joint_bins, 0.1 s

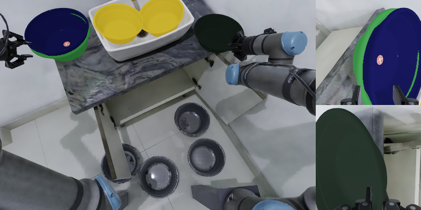R joints -92 -121 -111 0 106 72, 696 -399 88, 62 22 -76, -71 -26 -65, 14. L joints -50 -112 -102 -35 53 -32, 690 498 176, 62 -26 -74, 67 -31 68, 47. Camera 155 4 752, 38 -4 -93, -9 -100 0

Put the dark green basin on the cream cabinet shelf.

125 129 124 132 133 124 1 128 128 128 128 128 128 139
